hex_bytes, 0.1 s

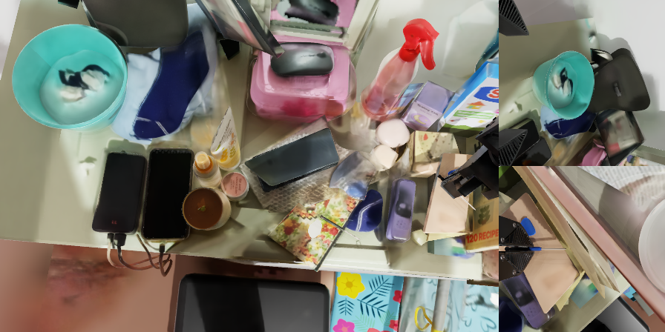R 336 653 130, 3 100 0, -74 2 -67, 4. L -408 504 127, 37 58 73, 89 0 -46, 103. Camera 731, 0 97 24, 100 0 0

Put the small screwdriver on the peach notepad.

7FD801817800800800FFF800800800800800800000
